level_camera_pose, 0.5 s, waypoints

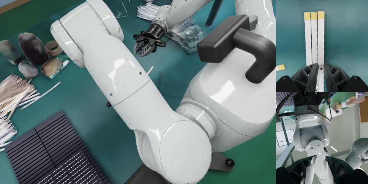R 3 506 483, -50 0 -87, 85 -17 -49, 18. L -84 782 395, 0 100 0, -71 0 -71, 8. Camera 798, 0 86 51, 100 0 0
R501626371450500413585483451018 L479695349500600500429500429008

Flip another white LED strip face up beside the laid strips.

L479696349500600500429500429018
